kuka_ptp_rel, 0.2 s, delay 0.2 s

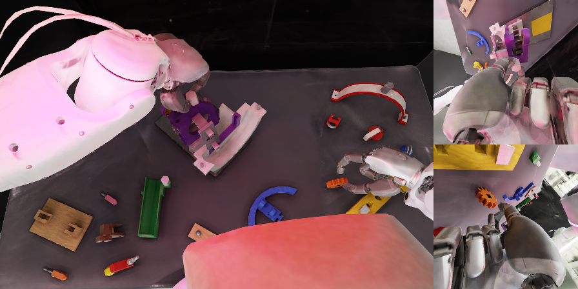R joints 81 -77 -28 96 -83 -14 22, 365 -246 68, -7 58 -81, -99 -13 -1, 25, tips -46 -78 198, -44 -110 198, -25 -78 96, -5 -81 91, 14 -87 81. L joints 113 -53 -16 105 -87 31 -7, 475 117 293, 5 1 -100, 92 -39 4, 17, tips -43 82 193, -44 108 194, -26 76 99, -5 79 94, 13 84 84. Camera 175 75 803, 37 -1 -93, -3 -100 0

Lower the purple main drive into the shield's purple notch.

R: GRIP(24.6)
L: PTP_REL {A1 -1.68, A2 5.58, A3 -0.46, A4 -1.07, A5 2.20, A6 -1.12, A7 -9.20}
L: GRIP(0.0)
